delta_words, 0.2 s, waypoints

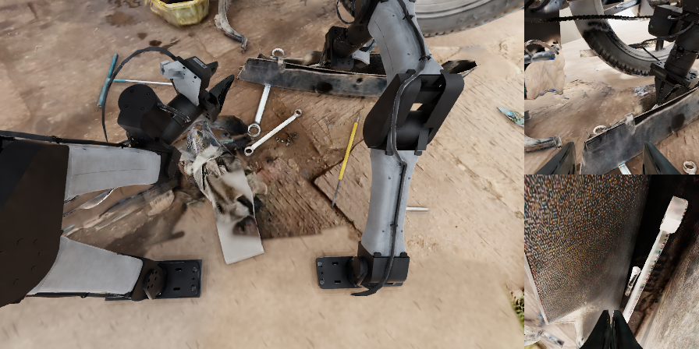R 194 504 533, -27 90 35, 4 37 -93, 3. L -81 368 355, 62 -5 79, 78 16 -60, 42. Camera 598, 2 94 33, 100 -2 0

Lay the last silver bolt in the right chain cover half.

R right 4 down 18 away 8 tipnear 1 cw 2 tipleft 1 close 3 L right 1 up 1 tipaway 0 open 1
